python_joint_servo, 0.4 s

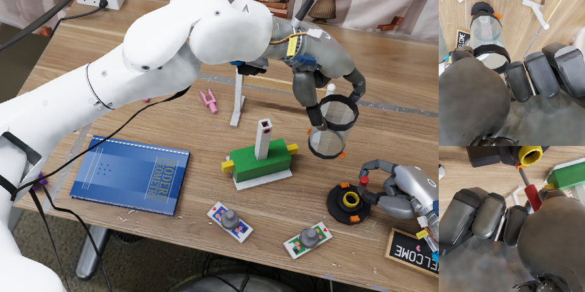R joints -73 -56 -16 -109 -10 6 -4, 480 -149 95, 18 71 -68, -98 18 -8, 14, tips -39 -153 232, -38 -173 231, -11 -138 135, 9 -142 131, 21 -151 119. L joints 3 47 46 -127 16 11 -59, 464 -33 338, -13 -14 -98, 86 -50 -4, 61, tips -61 138 231, -63 214 230, -18 148 133, 0 151 127, 13 162 117. Camera 28 57 903, 51 11 -86, 20 -98 0
right.servo_j([-1.276, -0.970, -0.284, -1.902, -0.178, 0.103, -0.073])
right.gripper.move(0.014)
right.move_thumb(-0.039, -0.153, 0.232)
right.move_index(-0.038, -0.173, 0.231)
right.move_middle(-0.011, -0.138, 0.135)
right.move_ring(0.009, -0.142, 0.131)
right.move_little(0.021, -0.151, 0.119)
left.servo_j([0.056, 0.824, 0.800, -2.222, 0.276, 0.195, -1.022])
left.gripper.move(0.061)
left.move_thumb(-0.061, 0.138, 0.231)
left.move_index(-0.063, 0.214, 0.230)
left.move_middle(-0.018, 0.148, 0.133)
left.move_ring(0.000, 0.151, 0.127)
left.move_little(0.013, 0.162, 0.117)

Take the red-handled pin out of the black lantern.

right.servo_j([-1.099, -1.011, -0.388, -1.912, -0.390, 0.013, 0.053])
right.gripper.move(0.000)
left.servo_j([0.041, 0.888, 0.766, -2.230, 0.218, 0.161, -1.019])
left.gripper.move(0.018)
left.move_thumb(-0.061, 0.137, 0.231)
left.move_index(-0.063, 0.213, 0.230)
